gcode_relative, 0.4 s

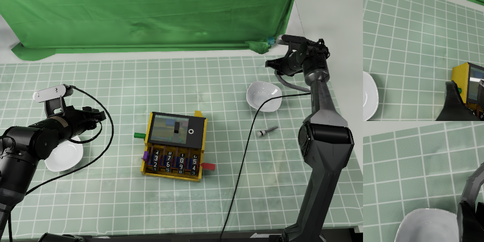R 568 -348 97, 42 4 -91, -8 -99 -8, 13. L 311 233 254, 65 -16 -75, 9 -96 28, 28. Camera -1 -1 860, 44 0 -90, 0 -100 0

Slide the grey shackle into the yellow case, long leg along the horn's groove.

T1 G91 G1 X-19.6 Y30.1 Z31.1 A3.1 B-1.7 C4.0 S0.0
T2 G91 G1 X16.3 Y-35.3 Z19.9 A-6.4 B0.2 C-0.7 S28.6
